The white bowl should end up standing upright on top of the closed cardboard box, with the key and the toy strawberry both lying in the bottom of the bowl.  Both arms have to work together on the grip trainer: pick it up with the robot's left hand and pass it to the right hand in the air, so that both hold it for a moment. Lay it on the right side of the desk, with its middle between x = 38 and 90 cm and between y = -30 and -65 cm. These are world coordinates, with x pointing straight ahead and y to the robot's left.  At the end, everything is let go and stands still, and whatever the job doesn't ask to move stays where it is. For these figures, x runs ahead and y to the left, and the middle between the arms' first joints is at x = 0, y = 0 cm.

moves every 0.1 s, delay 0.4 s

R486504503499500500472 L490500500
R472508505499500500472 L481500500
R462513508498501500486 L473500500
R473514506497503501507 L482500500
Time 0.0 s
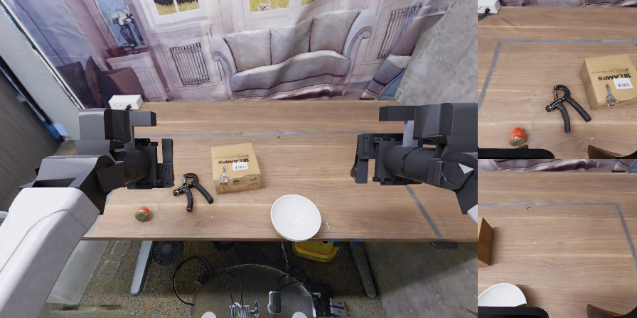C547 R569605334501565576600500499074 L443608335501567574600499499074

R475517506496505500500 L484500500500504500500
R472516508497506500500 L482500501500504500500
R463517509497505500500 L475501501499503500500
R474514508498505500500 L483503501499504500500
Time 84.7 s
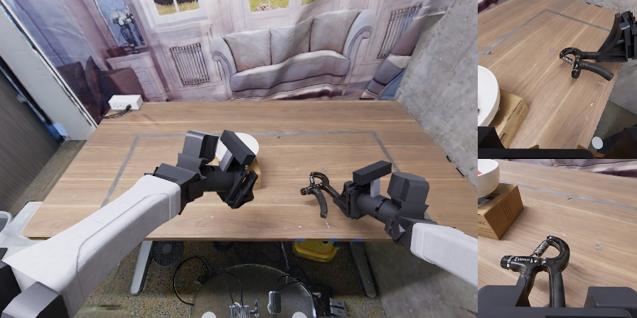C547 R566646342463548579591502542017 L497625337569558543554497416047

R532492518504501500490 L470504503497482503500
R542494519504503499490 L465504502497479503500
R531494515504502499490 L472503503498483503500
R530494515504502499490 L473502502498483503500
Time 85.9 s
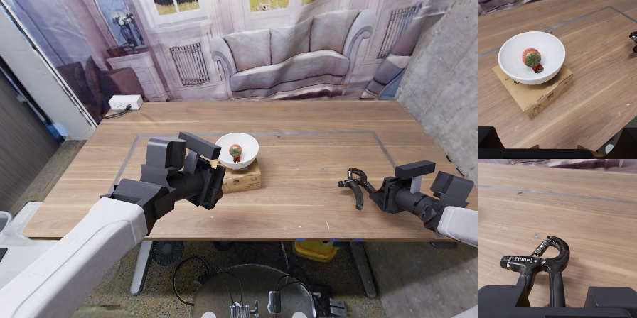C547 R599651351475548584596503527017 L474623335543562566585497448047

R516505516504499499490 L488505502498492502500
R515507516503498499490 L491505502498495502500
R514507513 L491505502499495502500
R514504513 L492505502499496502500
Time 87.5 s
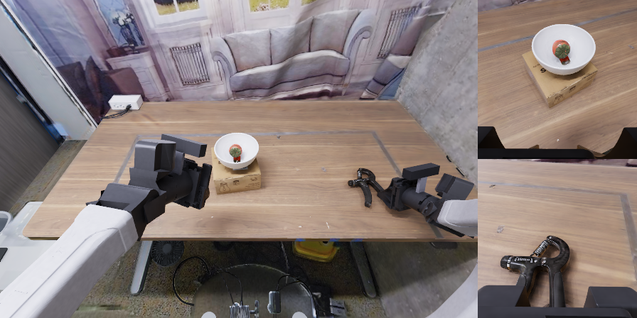C547 R612662358477547585597502524017 L467622335531564571592498461047

R507499506 L498503501
R507499506 L498503501
R508499506 L499503501
R508499506 L499503501
R507499506 L500503500
R507499506 L500503500
R508499506 L500503500
R508499506 L500503500
R507499506501500499530 L500503500
R507499506501500499530 L500503500
R507499506501500500526 L500503500
R507500505501500500505 L500503500
R507500505
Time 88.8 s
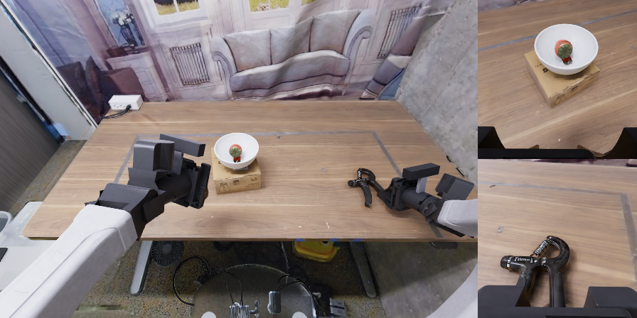C547 R612662358477547585597502524019 L466622335530564571593498462047

R507501504
R507501504
R507501504
R509480497
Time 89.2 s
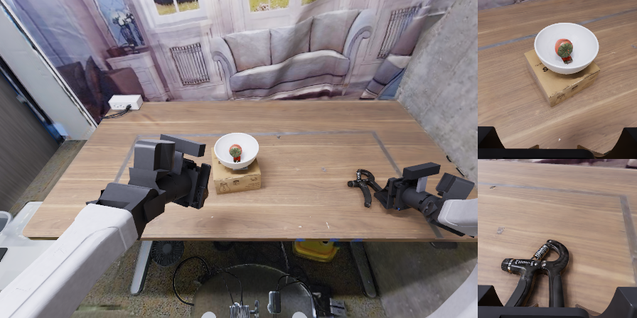C547 R612661359477546586597502525046 L466623335530564570593498462047

R511458489
R507439479
R505423478507500495500
R497422474508499494500
R489433467505499496500
R490461476503499498500
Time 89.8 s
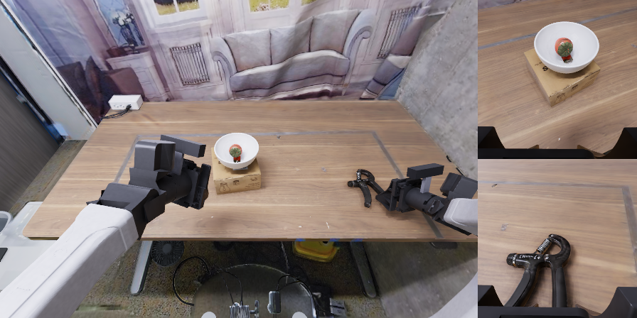C547 R612653352476550584597507523046 L466623335530564570593498462047

R495484487
R497502493
R497508493
R497507494
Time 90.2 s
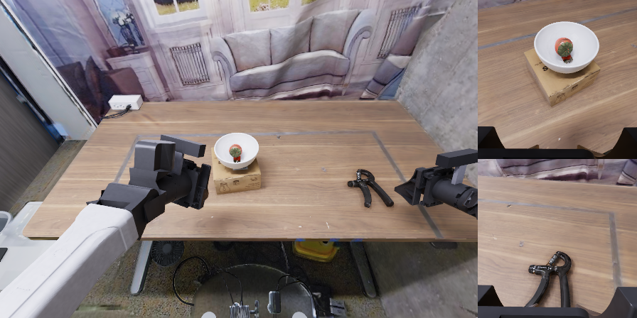C547 R611631345478544587597501524046 L466623335530564570593498462047

R498507494
R498506494
R498506494
R498506494
R498506494
R498506494
R498505496
R499502498
hold
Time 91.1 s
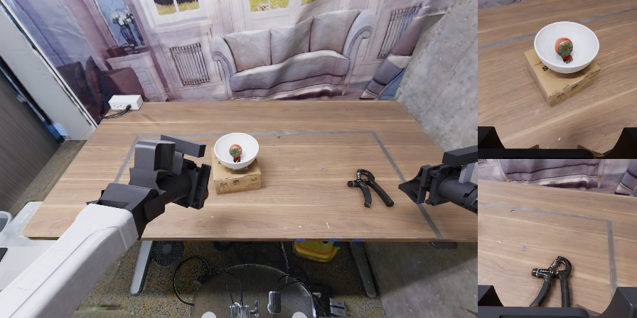C547 R610631344478544587597501524046 L466623335530564570593498462047

hold
hold
hold
hold
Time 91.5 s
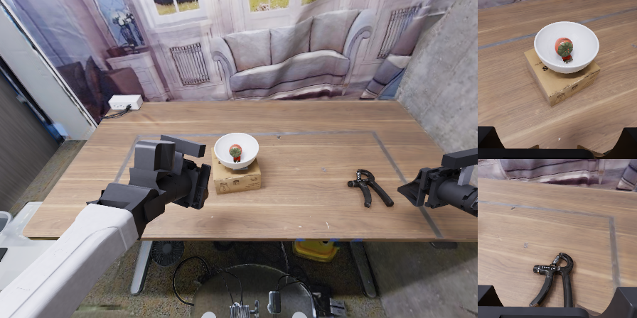C547 R610633344477545586597502524046 L466623335530564570593498462047

hold
hold
hold
hold
